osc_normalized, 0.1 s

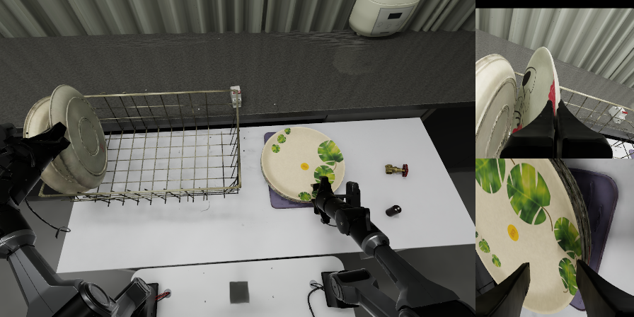R 271 -266 85, 60 6 -79, -79 -4 -61, 47. L 371 417 374, 96 -10 -27, 0 -94 35, 3. Camera 4 5 865, 47 -3 -88, -6 -100 0

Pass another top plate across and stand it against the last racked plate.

[0.000, 0.000, 0.000, -0.005, 0.007, 0.000, 0.05, 0.000, 0.000, 0.000, 0.000, 0.000, 0.000, 1.00]
